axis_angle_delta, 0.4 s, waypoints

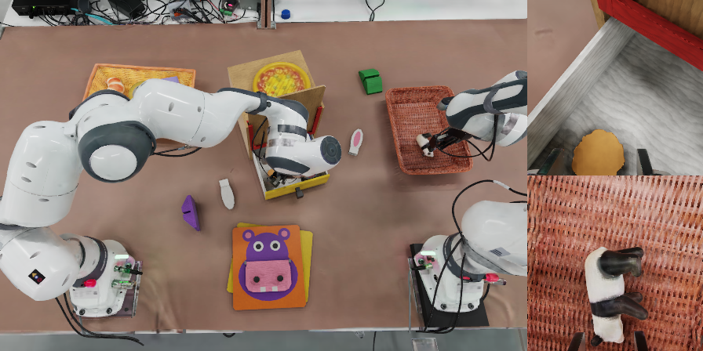R 362 -564 69, -3 13 -99, 25 -96 -13, 38. L 288 -15 38, 20 37 -91, 79 -61 -7, 56. Camera -98 23 1034, 35 0 -94, -1 -100 -1

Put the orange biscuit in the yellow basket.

right position: -0.6 -0.1 2.0; rotation: 0.61 0.70 -0.36 0.9; gripper: 3.9
left position: 0.2 0.5 -0.7; rotation: -0.44 -0.49 -0.75 2.1; gripper: 5.6
